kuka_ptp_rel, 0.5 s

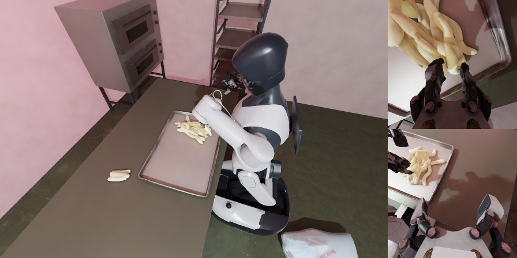R joints -124 -61 167 -131 2 -38 80, 256 -444 236, 76 30 -58, 39 -92 2, 120. L joints 147 107 -148 -90 -70 40 -19, 323 -150 93, 24 -17 -95, -57 -82 0, 36. Camera 137 692 1016, 20 -63 -75, -95 -31 0

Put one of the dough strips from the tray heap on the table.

L: PTP_REL {A1 1.08, A2 0.61, A3 0.66, A4 1.00, A5 0.19, A6 -0.30, A7 0.30}
L: GRIP(35.9)
